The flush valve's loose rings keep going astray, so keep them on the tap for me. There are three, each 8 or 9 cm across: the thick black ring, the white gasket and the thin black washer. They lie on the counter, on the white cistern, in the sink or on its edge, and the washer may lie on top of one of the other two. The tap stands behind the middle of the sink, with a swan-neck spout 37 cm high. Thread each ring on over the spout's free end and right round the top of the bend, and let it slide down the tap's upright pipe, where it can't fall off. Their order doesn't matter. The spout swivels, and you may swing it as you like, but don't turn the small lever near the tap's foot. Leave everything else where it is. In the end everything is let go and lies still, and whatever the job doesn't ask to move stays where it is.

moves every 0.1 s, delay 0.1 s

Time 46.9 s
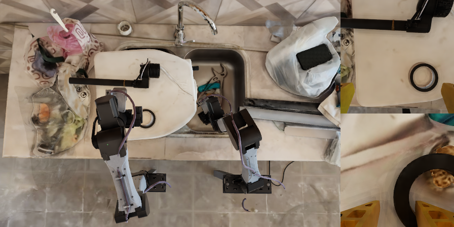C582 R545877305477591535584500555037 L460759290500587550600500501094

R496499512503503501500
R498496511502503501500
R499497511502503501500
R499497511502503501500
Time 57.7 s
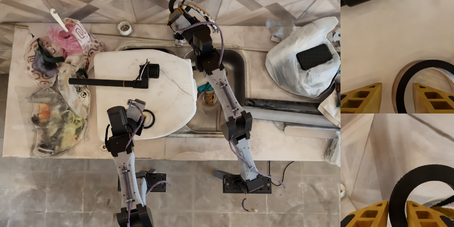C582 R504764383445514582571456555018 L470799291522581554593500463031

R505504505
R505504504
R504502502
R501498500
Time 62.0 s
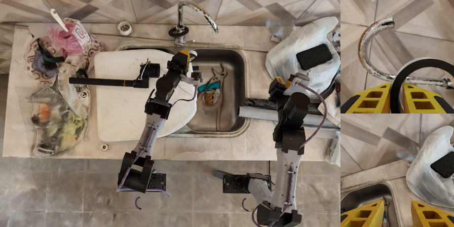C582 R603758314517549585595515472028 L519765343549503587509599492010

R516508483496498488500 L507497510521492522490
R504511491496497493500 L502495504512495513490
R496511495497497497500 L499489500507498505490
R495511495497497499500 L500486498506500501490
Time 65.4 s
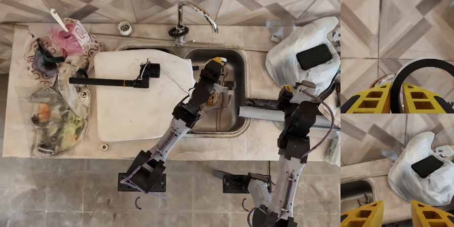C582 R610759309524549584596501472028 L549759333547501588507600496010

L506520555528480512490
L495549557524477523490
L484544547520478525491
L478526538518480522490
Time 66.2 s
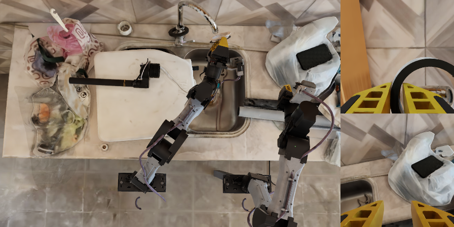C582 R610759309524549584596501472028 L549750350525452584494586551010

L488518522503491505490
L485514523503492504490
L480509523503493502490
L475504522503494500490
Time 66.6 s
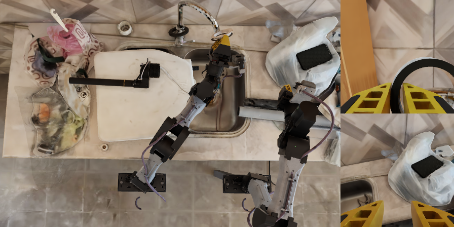C582 R610759309524549584596501472028 L551748352525446580494582557010

L472498521503496497490
L470493520503497494490
L466488521502499490490
L462484521500500486490
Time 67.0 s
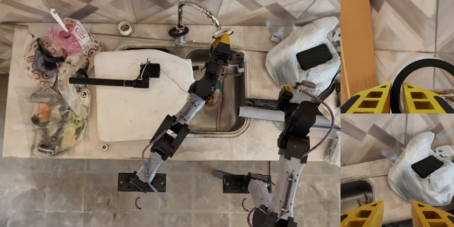C582 R610759309524549584596501472028 L551748353527444578498581558010

L454481523497500480490
L447478526494499476490
L441474529490497471490
L434470531487495467490
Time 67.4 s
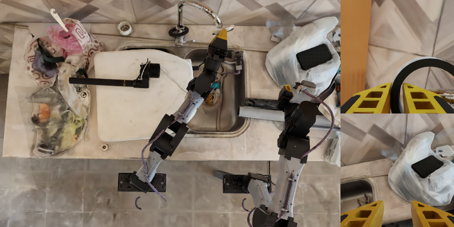C582 R610759309524549584596501472028 L550747357528446579518584551010

L427468531484491466490
L422466531483488467490
L417466532482485470490
L413466532483482472490
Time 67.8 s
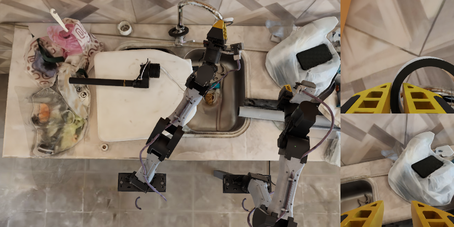C582 R610759309524549584596501472028 L546745364524463590541588525010

L412470531484482473490
L426481527483486474490
L445499524483491473490
L458508522484495471490
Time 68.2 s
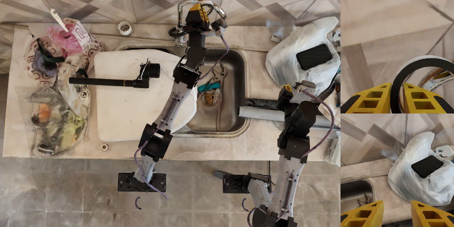C582 R610759309524549584596501472028 L526736374505481598557581513010

L461515522487495466490
L464524523488495463490
L470539525489495461490
L474552527488495461490
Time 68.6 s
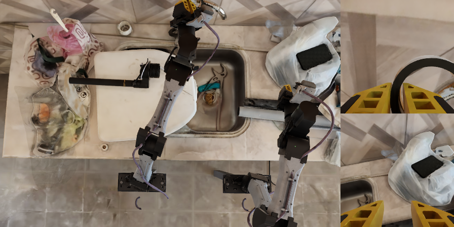C582 R610759309524549584596501472028 L515731376498492600580559506010

L477561528487494462490
L477561526487493462490
L477558524487492466490
L477557522487492471490
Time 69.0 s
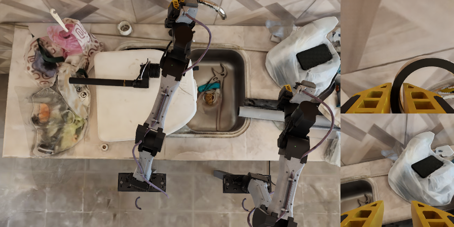C582 R610759309524549584596501472028 L509740381494505600597525504010

L478559521488492480490
L478564521488493487490
L479560520489493494490
L479557518489494499490
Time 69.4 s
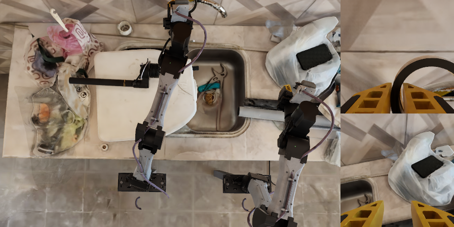C582 R610759309524549584596501472028 L507743382495511599600502505010

L480555517489494502490
L480554517489494504490
L483553516489494505490
L484553515489494505490
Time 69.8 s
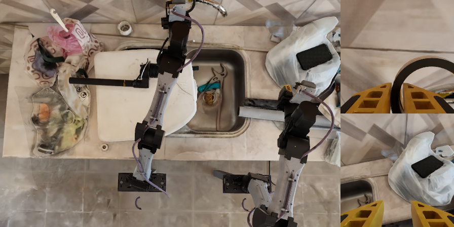C582 R610759309524549584596501472028 L506744383494511599600498506010

L485551515489495505490
L485550514489495505490
L485549514490495506490
L485549513490495506490
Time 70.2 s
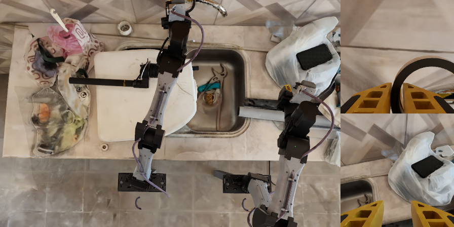C582 R610759309524549584596501472028 L506744383494512599600497506010

L485549513490495506490
L485549513490495506490
L486548513490495506490
L486548512490495506490
L486547512490495506490
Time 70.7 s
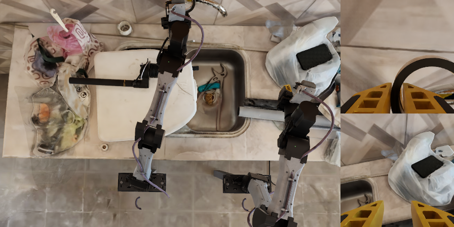C582 R610759309524549584596501472028 L506745384495512599600497506010

L486547512490495507490
L486547512490495507490
L486546512490495507490
L486546512490495507490
L486546512490495507490
L486546511490495507490
L486546511490495507490
L486546511490495507490
L486546511490495507490
L486546511490495507490
L486546511490495507490
L500500500500500500490
hold
L499502501
L499502501
R491499512501494502532 L501493493
R481498524502488504532 L502484486
R468498539504480507515 L495472472500502498490
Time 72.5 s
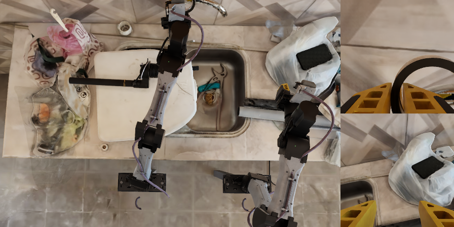C582 R609760310522549584597502474052 L506745384494512599600496506010

R458493549507474509500 L489458458502503496490
R452485553510470510500 L484444446506506493490
R448483553511467510500 L481426437510508489490
R446483553513466510500 L482421432513511486490
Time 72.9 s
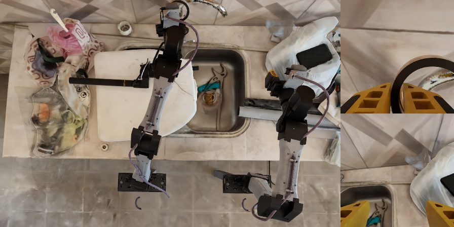C582 R599762326498545589599511496059 L500747376493521598600497508010

R444483552514465509500 L484427431513512485490
R444483551516465507500 L488444431512515488490
R444482549518465505500 L491457432511517491490
R443483546520466503500 L495469431512521503490
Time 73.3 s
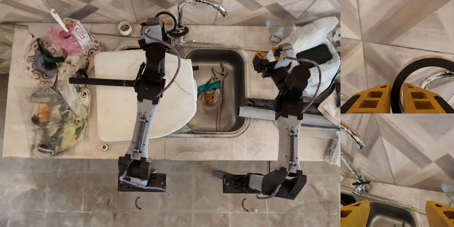C582 R585759346466528590594517530059 L489732357500513599599486502010

R443486544522467501500 L499475429515524514490
R443491540519471499500 L506482438519525531490
R445495537516476499500 L513488449522524544490
R454495530511483499500 L518496463523521554490
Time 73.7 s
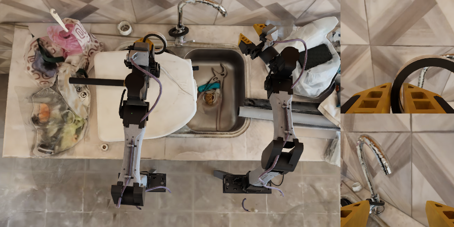C582 R570757361442509581582509557059 L482730341512504599599495489010

R462494524508489499500 L520503472524518558490
R478492514505494499500 L520502477527515560490
R489491507504497499500 L519499478529512561490
R496492503503498499500 L518497479531510561490
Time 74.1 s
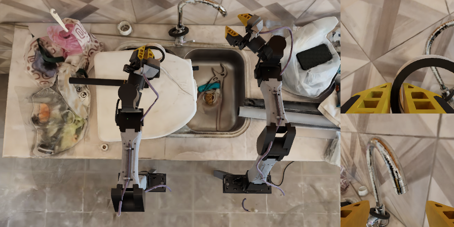C582 R557758370432503573573504568059 L483737336528495596581554479010

R497493503503498499500 L517497481532508561490
R497494503503498499500 L517499484533506560490
R497495503 L517503487533504560490
R498498502 L517509491533502559490
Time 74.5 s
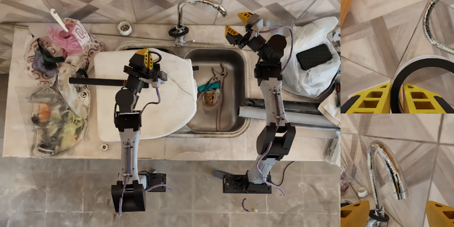C582 R557756370431502572572502569059 L484740334537487592535593499010

R498500501 L515513493532501558490
L515511492528500550490
L514507491526500543490
L514499490519502529490
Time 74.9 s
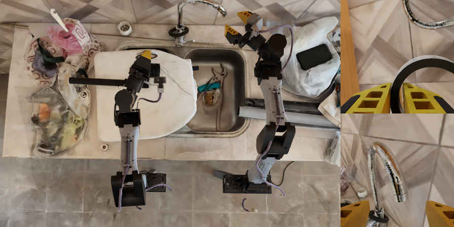C582 R557756370430501572572501570059 L484746335543484589483595526010

L512496490511503517490
L511493489507504509490
L510492489505504505490
L510492490504504503490
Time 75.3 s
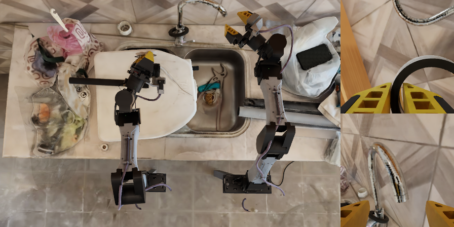C582 R556756370430501572572500570059 L485748335546484587466588534010

L510492490504504502490
L509492490503504501490
L507491491503503501490
L506490492503502500490
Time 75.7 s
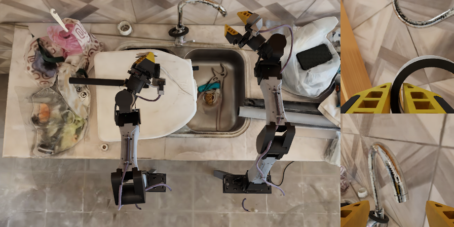C582 R556756370430501571571501570059 L486749335547484587465587535010

L504491494
L502495497
hold
hold
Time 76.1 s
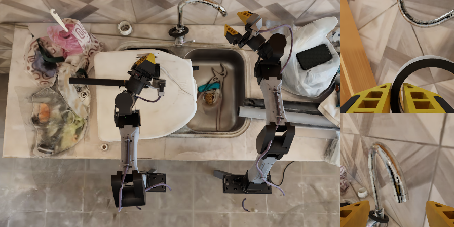C582 R556756370430501571571501570059 L486746333548482586465586538010

hold
R494500507 L505504498492502493490
R488500514 L508507497484503486490
R482501519 L509512493474503477490
R480502520 L507512491469501471490
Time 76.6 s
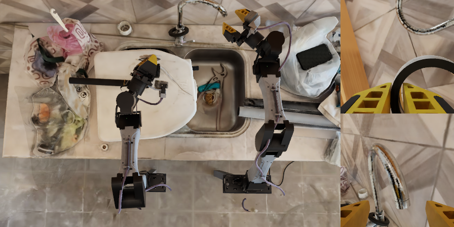C582 R553755373429502570570501571059 L489749332550488586472592529010

R481501516500504501500 L504515489464496465490
R481499511500506501500 L503517488460493462490
R485497498500508501500 L502519486457487461490
R489496488500509501500 L500518485457483461490
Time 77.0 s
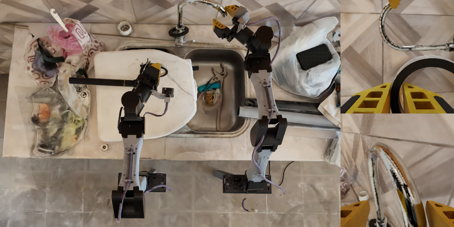C582 R545757377429502571571501571060 L493759325549513586503599483010

R489498478500509501500 L500514483459477463490
R485494470500509501500 L499512482460473465490
R484487468501509501500 L498516478460468470490
R484484469502509501500 L496519476460465473490
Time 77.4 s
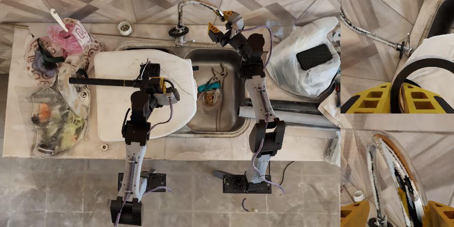C582 R542761373437504577577502563060 L496772316540546579540569439010

R487483474502508501500 L493522472461460479490
R490484477502507501500 L491524469463457484490
R502484480503505501500 L491529476472462490490
R513484481503504501500 L490534485480467494490
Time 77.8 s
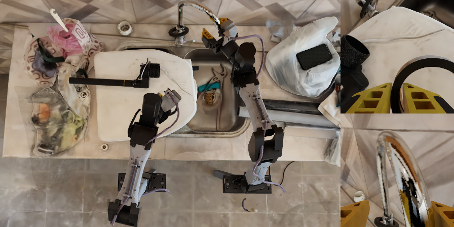C582 R538761368442505582582502558060 L496783302525576560571527436010

R521484476503502501500 L490537494488476497490
R527484471503502501500 L491544495491484500490
R530484465503502501500 L493536498494491501490
R532484462503501501500 L495526500496495501490
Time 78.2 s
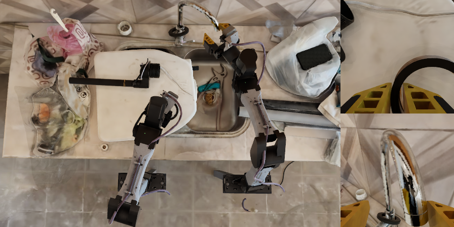C582 R539761364443505582582502557060 L495792299517581555584517449010

R529486461 L497515501498497501490
R525489462 L497510502498497502491
R517491472 L497507502498498502490
R511492482 L498506502
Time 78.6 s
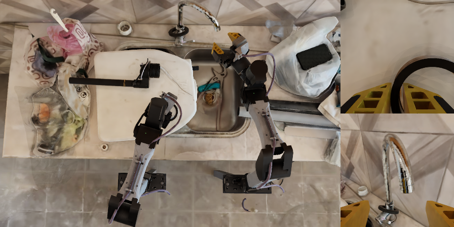C582 R548758353444504583583501556060 L494797298516582554586515452010

R508493489 L498505502
R509495490 L498506502
R509494490 L498505502
R509494490 L499503502
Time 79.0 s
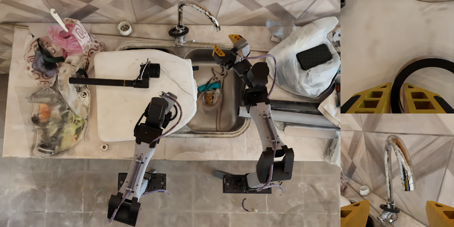C582 R548758351443503582582501557060 L494798298515583554586516452010

R507492493
R504493495
R502498498
R501502500
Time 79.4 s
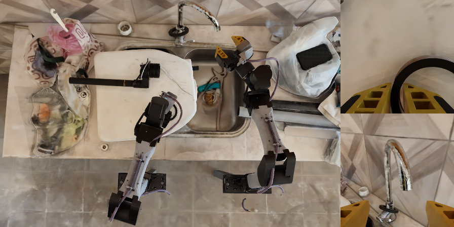C582 R550756349444501583583500556060 L494799299514584553586516452010

R501503501
hold
hold
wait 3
R500501500499500500471 L500498501500500500519
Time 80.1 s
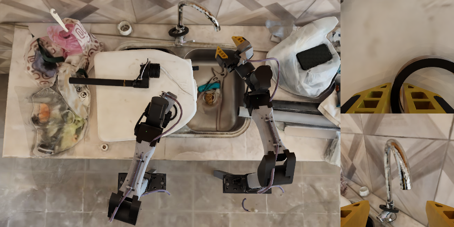C582 R550756349444502583583501556060 L494799299514584553586516452010

R500501500499500500471 L500499500500500500519
R500501500500500500487 L500498501501500500514
hold
hold
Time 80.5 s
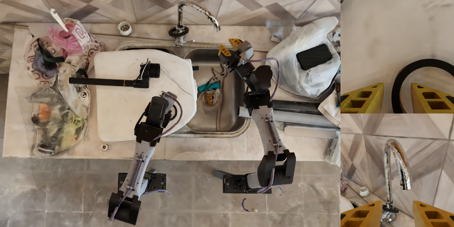C582 R550756349444502583583501556032 L494799299514584553586516452028

hold
R487504491494498498500
R475508482488497497500
R462508468483495493500 L499486498501499499500
R450500456483493491500 L498473497
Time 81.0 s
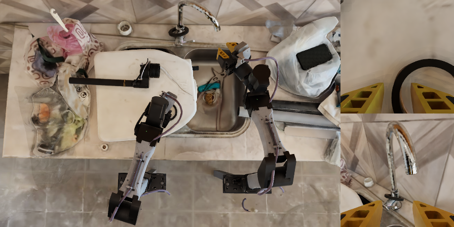C582 R547763346442516580581508557032 L494799299514584553586516452028

R449494450485493487500 L491449501505492494500
R453487451489493485500 L484430506509485489500
R457486451492492484500 L475419510514475483500
R459489450494491483500 L468417512517469478500
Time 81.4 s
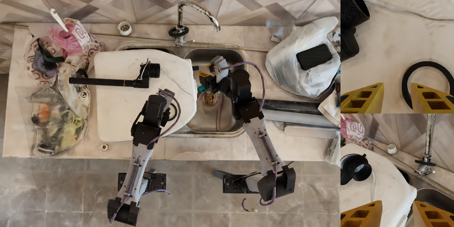C582 R530771326438547563576517563032 L491784300513581557591514461028

R461492448496489482500 L461422511519466474500
R462493447497487481500 L456426510519466473500
R463492447499484481500 L450447517521472481500
R462492448501482482500 L446465525523478490500
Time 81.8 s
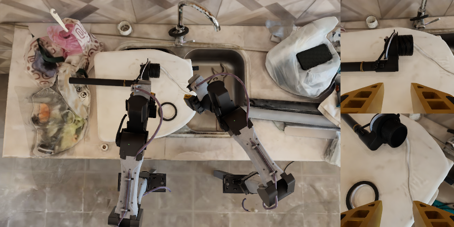C582 R517776304442569543569514571032 L477758306505562578600497496028

R462499451503480483500 L457499520514489501500
R463509454502480483500 L471531513503497509500
R470521470503484487500 L486535505496502509500
R477525485504489490500 L493524499495503506500
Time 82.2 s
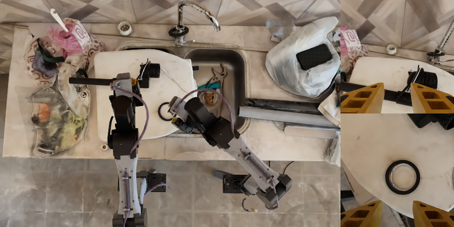C582 R506777285447580527553507584032 L464753314493545589599495510028

R488518496504494494500 L496512498497502503500
R494516499502496494500 L497511498498502502500
R496512501502497495500 L497511498
R495510501502497496500 L497512498497501501500
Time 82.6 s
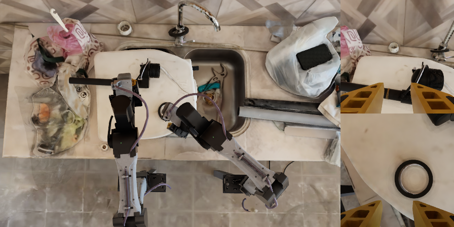C582 R503780282448581526549503587032 L464755314493546589600499509028

R495509500501498496500 L499508498
R495509500501498496500 L500503498
R496508500501498497500 L499503498
R498503500 L499502498
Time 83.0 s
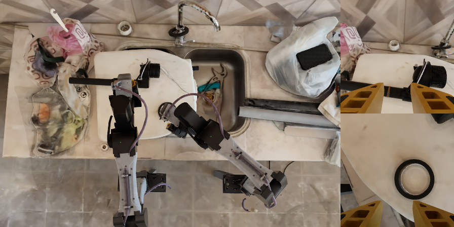C582 R502782282450583525548502588032 L463757314493547588600500508028

hold
hold
hold
hold
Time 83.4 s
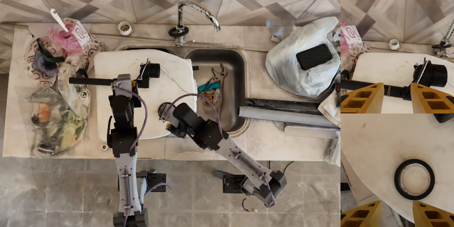C582 R502783282451583526547500588032 L463757314493548588600500508028

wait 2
R495507503
R490516506
R488527507
R488537506498500498500
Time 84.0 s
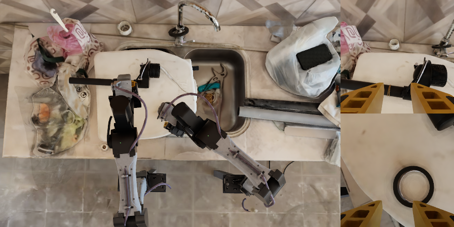C582 R499784284449581527547500588032 L463757314493548588600500508028

R490537504498501498500
R492535503498501498500
R495530502498501498500
R496527502498501498500
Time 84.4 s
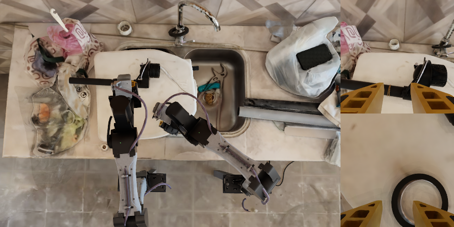C582 R494795286449581527546499589032 L463757314493548588600500508028

R498521501497501498500
R499518500498501499500
R500512499
R502509498
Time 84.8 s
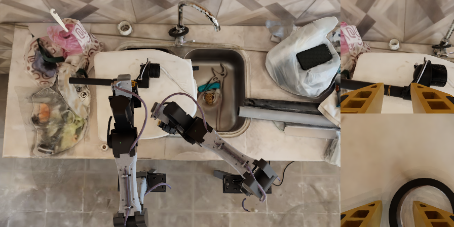C582 R493800287449582527546499589032 L463757314493548588600500508028

R502506498
R502505499
R502505499
R502505499
R502504499
R502504499
